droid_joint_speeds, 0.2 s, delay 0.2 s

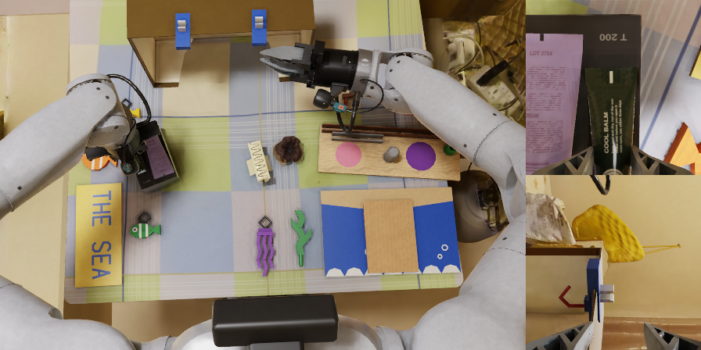R joints -24 -45 -9 -73 -35 -39 -38, 489 -14 262, 23 97 1, 1 -1 100, 24. L joints 16 -31 11 -96 25 -27 -63, 382 260 80, 0 -1 -100, -34 94 -1, 17. Camera 91 11 1116, 22 -1 -98, -5 -100 0

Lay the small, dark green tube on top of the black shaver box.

[0.00, 0.00, 0.00, 0.00, 0.00, 0.00, 0.00, 0.71, 0.11, -0.09, 0.04, 0.13, 0.11, 0.02, 0.14, 1.00]
